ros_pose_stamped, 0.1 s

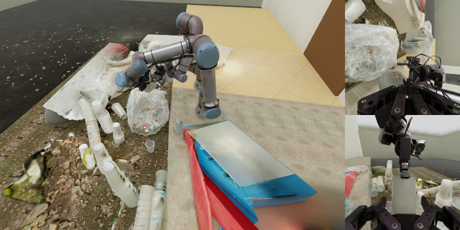R 422 169 405, 37 86 -34, 92 -40 0, 87. L 436 199 462, -33 -77 -55, -21 -51 84, 2. Camera 192 1258 1171, 5 -72 -69, -100 -6 0
right_pose: {position: {x: 0.4218, y: 0.1694, z: 0.4054}, orientation: {x: -0.685, y: -0.450, z: -0.479, w: 0.316}}
right_gripper: {position: 0.0872}
left_pose: {position: {x: 0.4359, y: 0.1991, z: 0.4616}, orientation: {x: 0.862, y: -0.173, z: -0.098, w: 0.466}}
left_gripper: {position: 0.0023}

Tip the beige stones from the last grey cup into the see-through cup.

right_pose: {position: {x: 0.4220, y: 0.1703, z: 0.4052}, orientation: {x: -0.684, y: -0.450, z: -0.479, w: 0.316}}
right_gripper: {position: 0.0876}
left_pose: {position: {x: 0.4358, y: 0.1993, z: 0.4616}, orientation: {x: 0.862, y: -0.173, z: -0.098, w: 0.466}}
left_gripper: {position: 0.0004}
